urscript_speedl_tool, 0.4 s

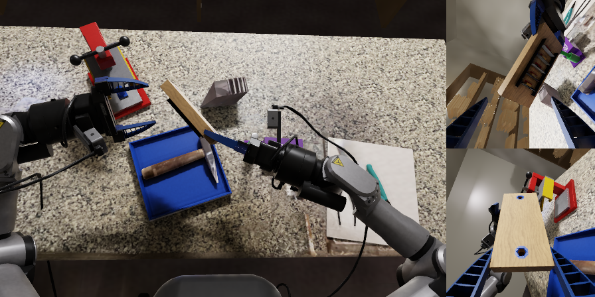R 12 654 272, -93 0 38, 15 92 35, 80. L -136 619 329, 96 7 28, 6 90 -44, 96. Camera 848, 5 94 35, 100 -6 0

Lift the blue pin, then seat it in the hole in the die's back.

speedl(in_tool([-0.061, 0.059, 0.163, -0.66, 0.23, -0.94]), a=5) # right
rq_move(157) # right
speedl(in_tool([-0.096, 0.007, -0.097, 0.10, -0.33, -1.08]), a=5) # left
rq_move(14) # left
